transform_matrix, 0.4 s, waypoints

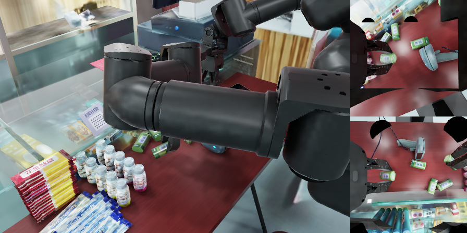R 499 -219 73, -1 11 -99, 100 -1 -1, 40. L 435 61 65, 12 8 -99, -87 48 -7, 39. Camera -69 622 694, 53 -63 -57, -76 -65 0
right matrix: 0.012 1.000 -0.009 0.499 0.993 -0.011 0.114 -0.219 0.114 -0.010 -0.993 0.073; gripper: 0.040
left matrix: -0.474 -0.872 0.124 0.435 -0.871 0.484 0.079 0.061 -0.129 -0.071 -0.989 0.065; gripper: 0.039

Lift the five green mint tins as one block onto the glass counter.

right matrix: 0.017 1.000 -0.002 0.503 0.878 -0.014 0.478 -0.200 0.478 -0.009 -0.878 0.077; gripper: 0.030
left matrix: -0.416 -0.907 0.066 0.450 -0.905 0.406 -0.127 0.041 0.088 -0.113 -0.990 0.084; gripper: 0.028
